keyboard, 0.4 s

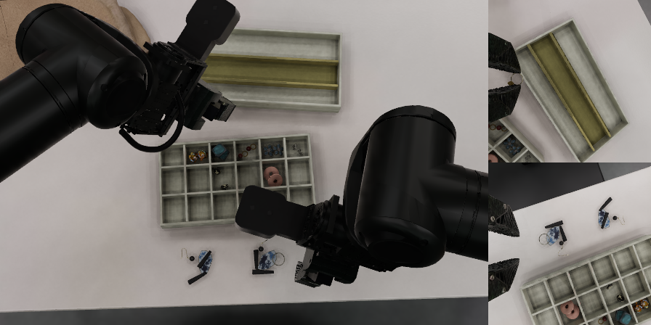R 88 881 111, -13 99 5, 29 -1 96, 29. L -43 881 336, 25 92 31, 81 -2 -58, 16. Camera 943, 0 97 26, 100 0 0

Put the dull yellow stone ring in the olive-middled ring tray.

R> a14 f11 s6 k1 q8 l2 L> a3 f16 w22 i4 e2 l2 x11
